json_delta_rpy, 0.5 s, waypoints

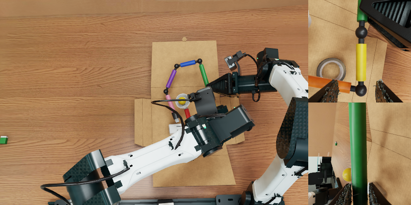R 360 -151 129, 12 91 -39, 21 -40 -89, 13. L 259 -142 160, 58 -25 -78, 18 -89 42, 33. Camera 20 33 895, 36 0 -93, -3 -100 -1

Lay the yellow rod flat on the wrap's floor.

{"right": {"position": {"x": 4.3, "y": -4.0, "z": -1.0}, "rotation": {"roll": -0.9, "pitch": -0.5, "yaw": -0.2}, "grip": 0.00}, "left": {"position": {"x": 0.4, "y": -2.6, "z": 0.8}, "rotation": {"roll": -0.1, "pitch": -0.2, "yaw": -0.3}, "grip": 0.37}}
